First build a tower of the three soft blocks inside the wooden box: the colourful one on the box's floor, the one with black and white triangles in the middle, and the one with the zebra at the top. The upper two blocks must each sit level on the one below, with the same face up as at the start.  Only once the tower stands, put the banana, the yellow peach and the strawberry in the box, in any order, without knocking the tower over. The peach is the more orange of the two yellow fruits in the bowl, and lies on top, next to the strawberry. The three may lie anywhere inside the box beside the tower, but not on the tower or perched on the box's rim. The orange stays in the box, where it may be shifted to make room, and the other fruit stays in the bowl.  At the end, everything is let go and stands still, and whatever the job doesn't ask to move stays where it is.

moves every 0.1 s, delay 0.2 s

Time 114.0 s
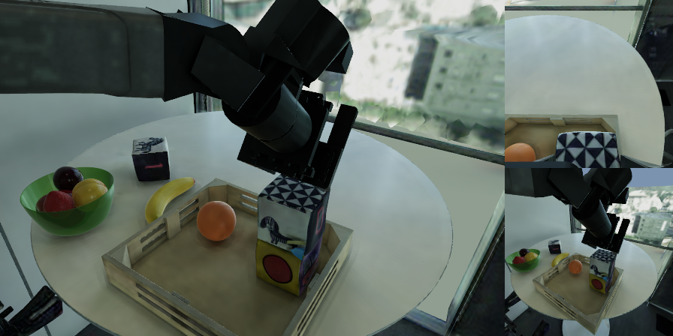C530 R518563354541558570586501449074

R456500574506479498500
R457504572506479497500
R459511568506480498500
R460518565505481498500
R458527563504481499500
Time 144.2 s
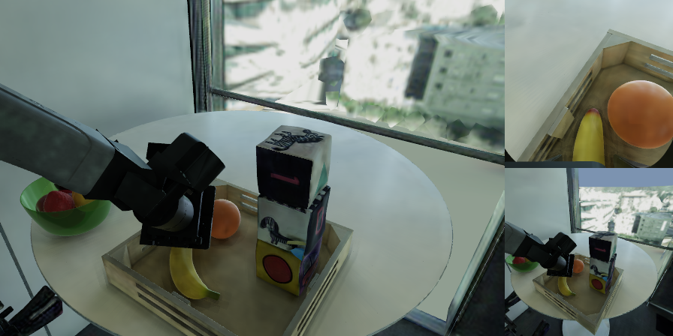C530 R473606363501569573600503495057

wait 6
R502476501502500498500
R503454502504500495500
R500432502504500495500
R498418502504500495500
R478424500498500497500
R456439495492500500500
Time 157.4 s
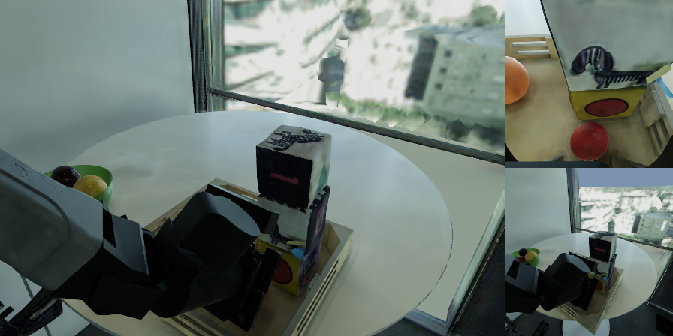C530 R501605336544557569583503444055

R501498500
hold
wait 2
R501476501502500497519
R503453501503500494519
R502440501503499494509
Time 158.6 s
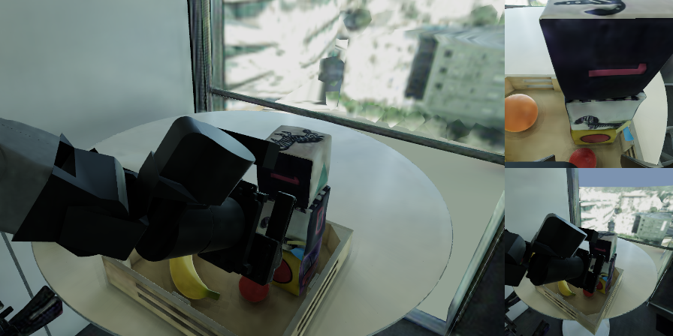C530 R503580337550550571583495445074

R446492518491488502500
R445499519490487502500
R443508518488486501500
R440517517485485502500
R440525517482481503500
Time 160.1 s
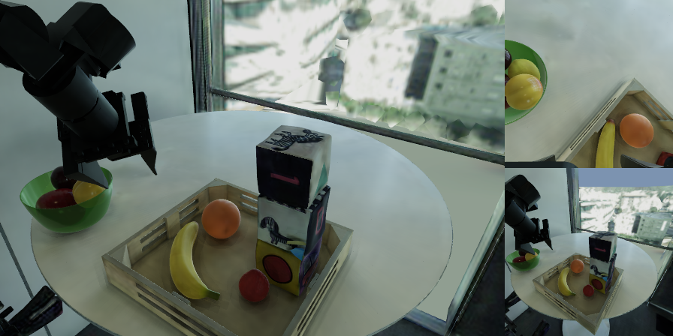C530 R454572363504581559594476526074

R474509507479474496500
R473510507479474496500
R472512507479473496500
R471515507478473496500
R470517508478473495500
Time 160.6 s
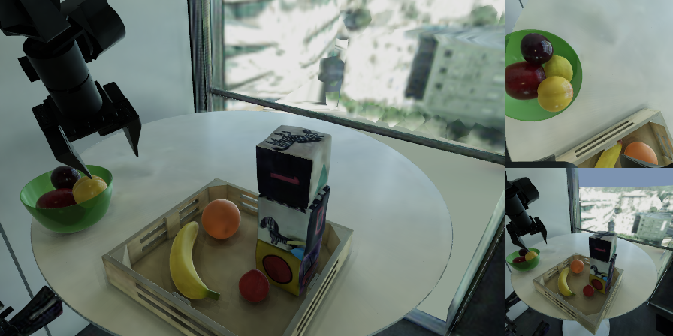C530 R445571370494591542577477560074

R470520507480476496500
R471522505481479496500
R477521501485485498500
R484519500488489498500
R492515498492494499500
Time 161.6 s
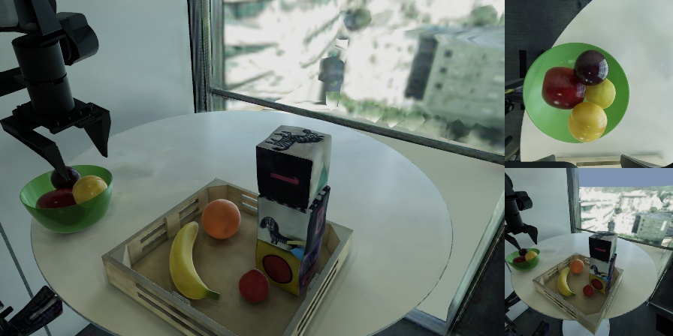C530 R432576376491598516550491586074

R499508500
R499507500
R499504500
R499502500
hold
hold
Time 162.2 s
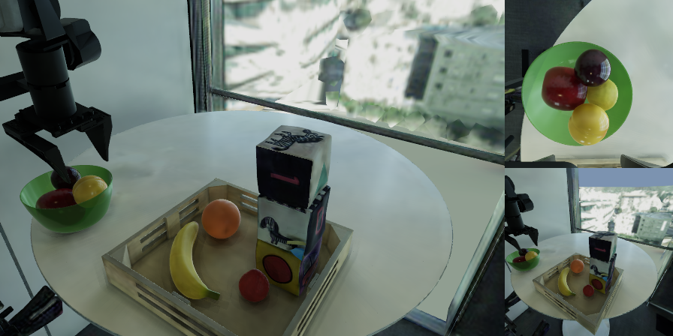C530 R432578376490599514549493587074

R497508507501499500500
R495514514503499499500
R494525515
R495534514
R498533510501501500500
R500529508
R501520506501503500500
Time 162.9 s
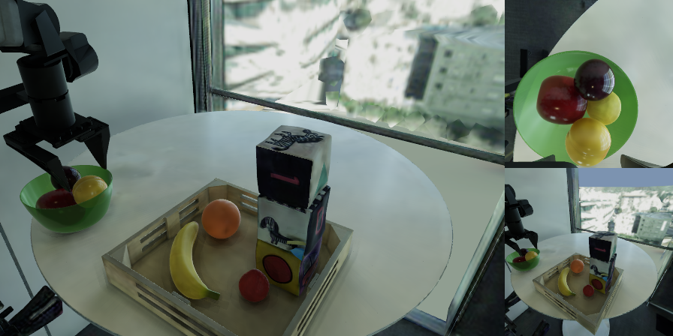C530 R429586378490599513547493588074

R500515503
R500509504
R500506502
R500503502
R500502502
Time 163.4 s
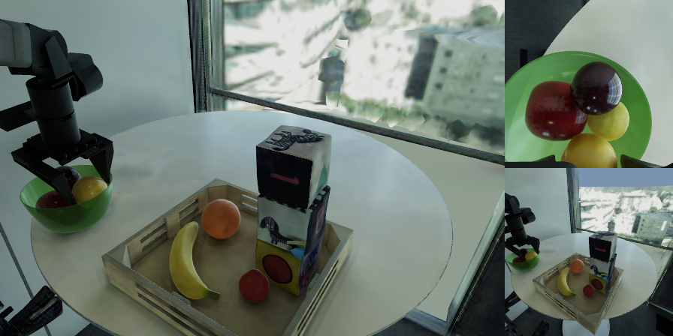C530 R429592379490599513547493588074

R500502501
R500502501
hold
hold
hold
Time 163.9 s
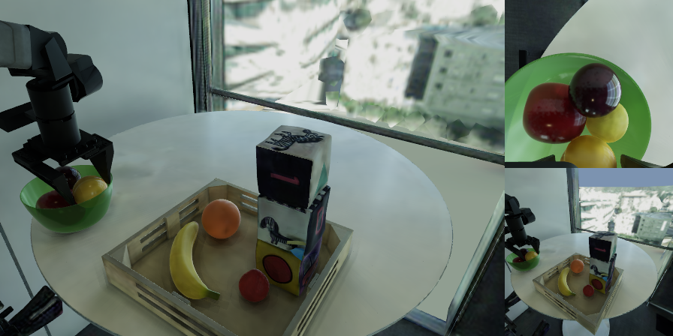C530 R429592379490599514548493587074

hold
hold
R500499500500499500467
R500499500500499500467
R500499500500499500481
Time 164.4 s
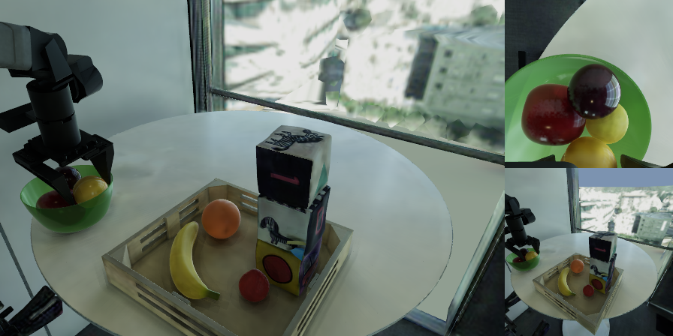C530 R429593379490599514549493587061

R500499500500499500487
R500499500500499500488
R500500500500500500488
hold
hold
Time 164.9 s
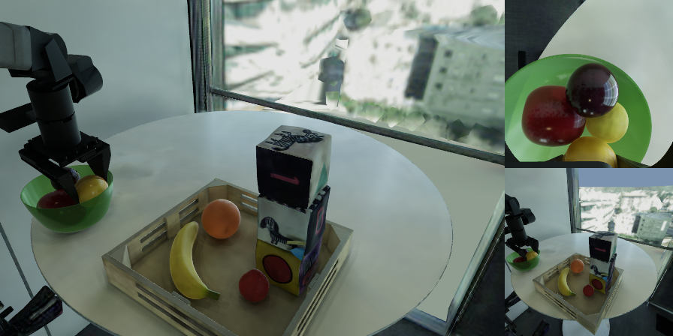C530 R429593379490599514549493587054

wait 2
R501485499501501500490
R501470499503502499490
R503447497506504499490
R505428496509507499490
R514425495517515499490
R522429494522521499490
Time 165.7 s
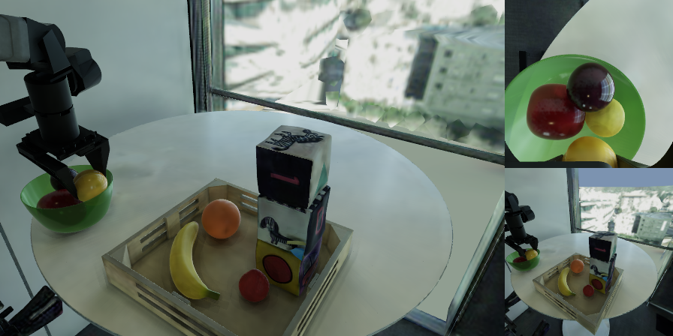C530 R429585380491598516550491586054

R529453489522527500490
R534476491520529502490
R533496492518529504490
R532502495517529504490
R532498497519529503490
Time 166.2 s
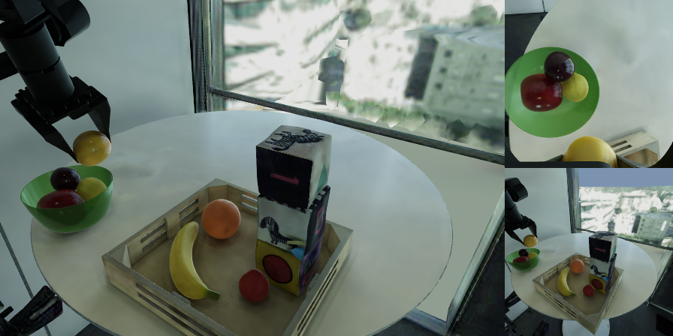C530 R438570375500593538571474565054

R533490498521529502490
R535486498522530501490
R536486497522530501490
R536488496521530501490
R536490495521530501490
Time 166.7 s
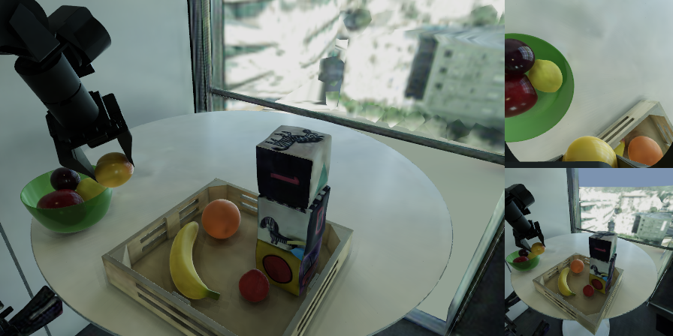C530 R448576370511586549590470532054

R536490495521530501490
R536489494521530501490
R536488494521530500490
R536489493520530500490
R536491492520531500490
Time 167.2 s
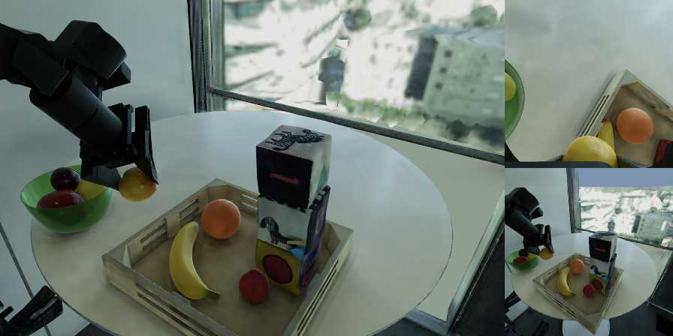C530 R459580366527578556596471494054

R536493491519531500490
R537493490519531500490
R537492489519531500490
R537490489520531500490
R537490489520531499490
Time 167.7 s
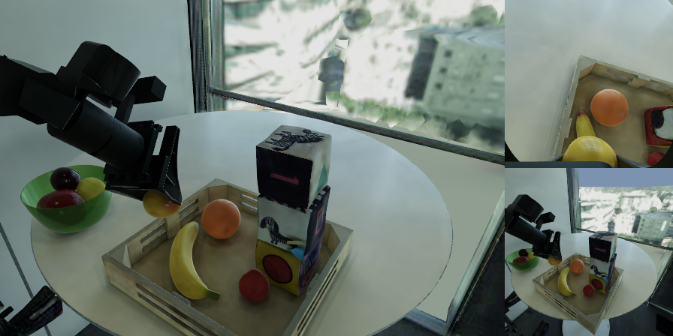C530 R470583361546570554587477456054

R537492489521531499490
R537494489521531499490
R538503488521530499490
R540512488520530499490
R533528489516525499490
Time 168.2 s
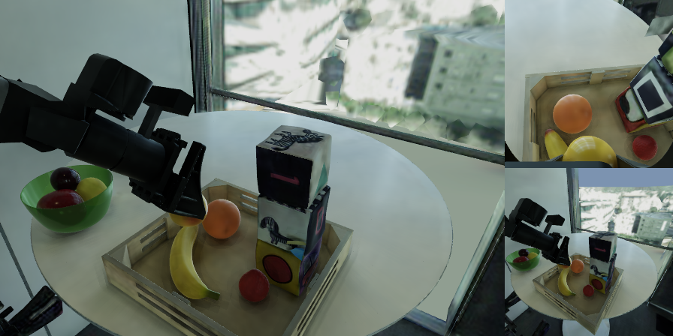C530 R481583357565560547565489425054

R526538491512519500490
R516539493508512500490
R512534496506508500490
R510522497505505499490
R509515497504504499490
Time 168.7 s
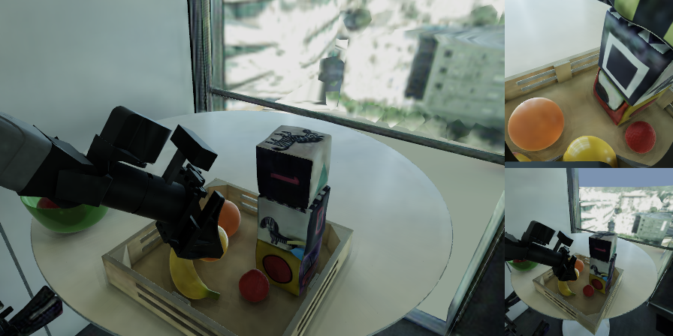C530 R487600353572559537548497412054

R508506498503503498490
R507502498503503498490
R506501497502503499490
R505501497502503500490
R505501497
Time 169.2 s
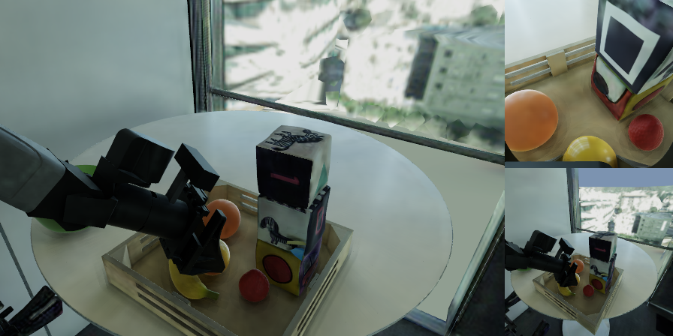C530 R488604353573557537547498412054

R505501497
R505501497
R503501497
R502501498
R500501499
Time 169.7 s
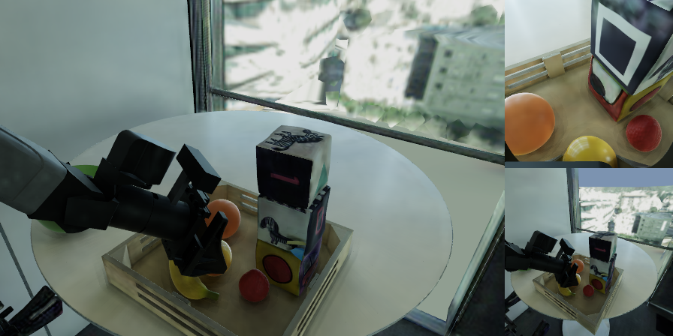C530 R489603352574557537545500411054

hold
hold
R499501500499499500521
R499501500499499500521
R499501500499499500517
hold
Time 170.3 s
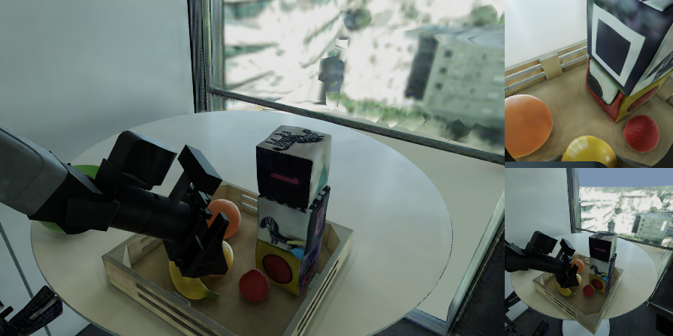C530 R490604352574557537545500410076

hold
hold
hold
hold
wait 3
R501477502503500498500
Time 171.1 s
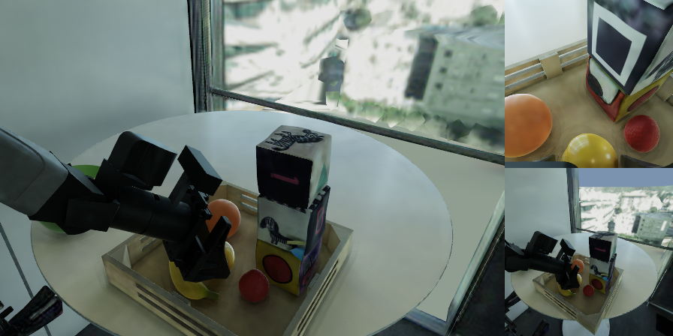C530 R490604352574557536545499411074

R502453503505500495500
R499433501506500495500
R499414502507500494500
R493410500506500494500
R486417496504500497500
R476441490
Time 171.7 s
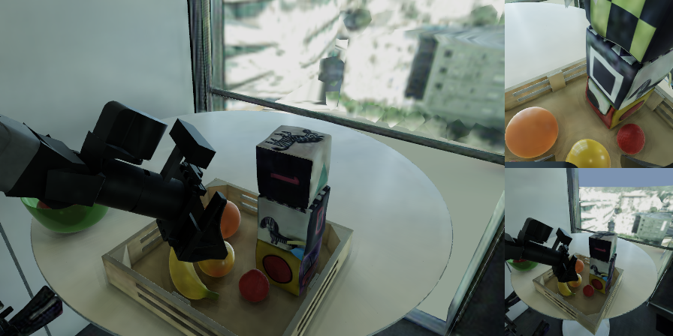C530 R490585352577551539545501411074

R471461487497501504500
R472486490494500507500
R476500493492500509500
R484501496495501507500
R490496497498502504500
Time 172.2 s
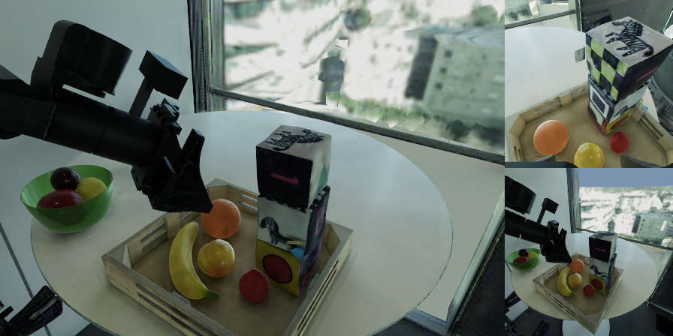C530 R483571349575554538546500411074

R495492501
R497489502
R498487504
R498487504
R499488504
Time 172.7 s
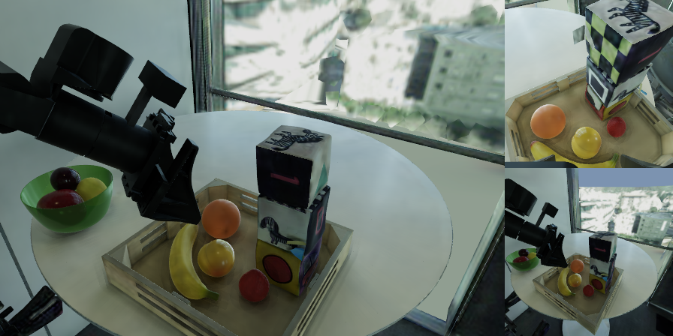C530 R480573347573559535545498411074

R500491502
R500494500
R499495499
R499496500
R500496500
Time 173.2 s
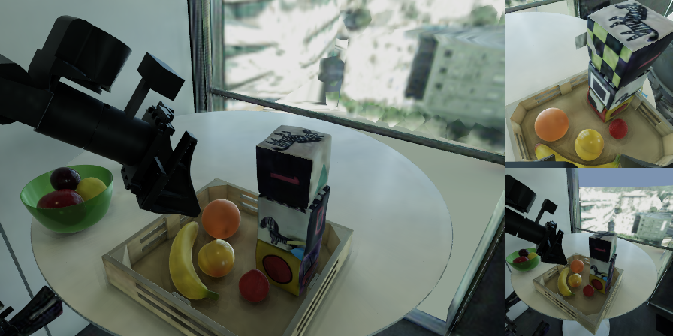C530 R480571348574558536544499410074

R500498500
hold
hold
hold
hold
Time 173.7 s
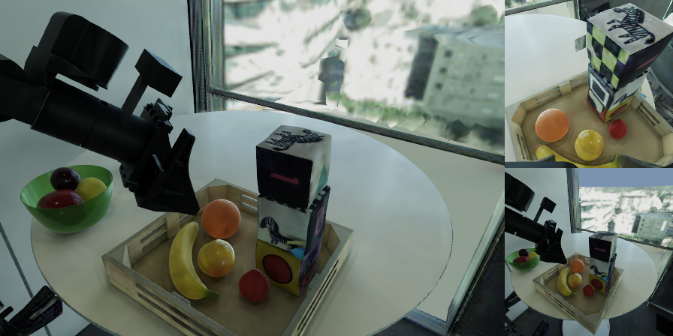C530 R480570348574557536544499410074

hold
hold
hold
hold
hold
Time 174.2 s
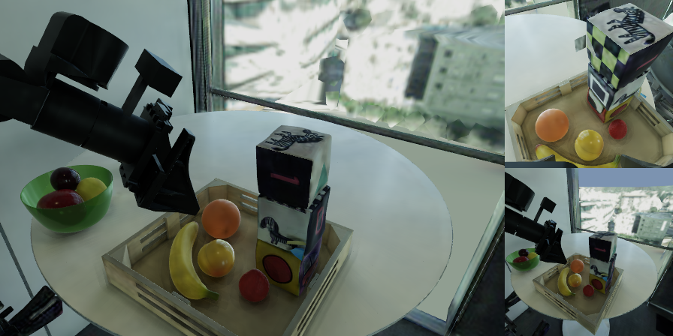C530 R480570348574557536544499410074

hold
hold
hold
hold
hold
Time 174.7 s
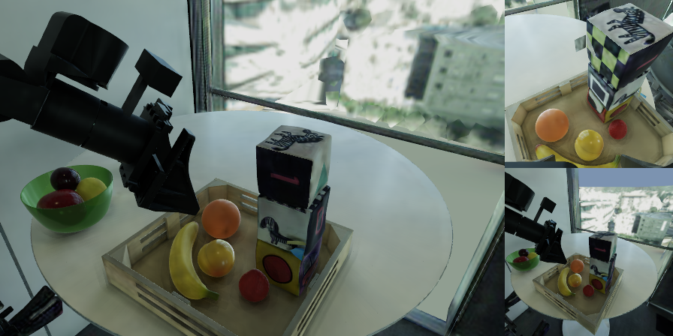C530 R480570348574557536544499410074

done
